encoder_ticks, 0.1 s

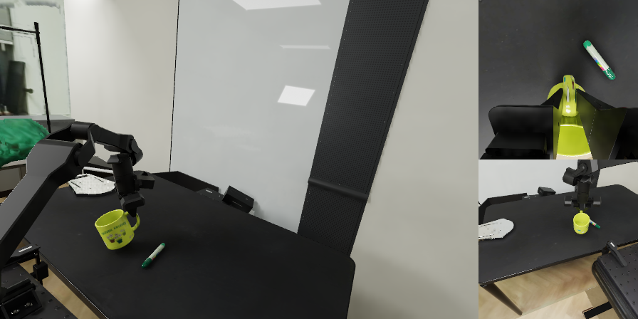R joints 30 148 127 -66 10 57, 454 232 126, 15 -12 -98, -46 -89 4, 12. Camera -19 -372 553, 86 43 -27, 48 -87 13
2394,3728,3496,1300,2162,2698,12

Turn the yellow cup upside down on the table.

2405,3664,3384,1390,2182,2596,0
